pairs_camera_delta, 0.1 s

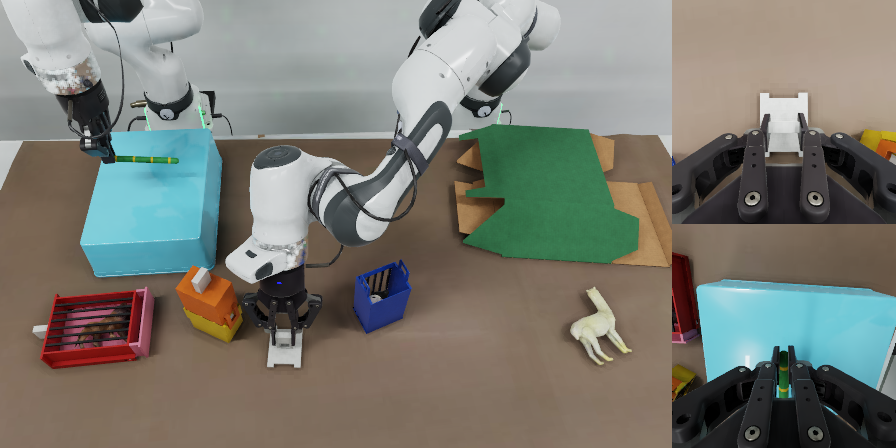R -428 -129 936, -4 62 79, -14 -78 61, 11. L -93 202 891, -2 88 48, -100 -3 0, 31. Camera 889, 2 -59 -81

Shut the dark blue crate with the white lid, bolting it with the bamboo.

R: position x=+37 y=+24 z=-11 rotation rx=-2.5 ry=+0.6 rz=-0.9 grip=-11 | L: position x=+2 y=-26 z=-33 rotation rx=+0.5 ry=-0.3 rz=-0.3 grip=-30
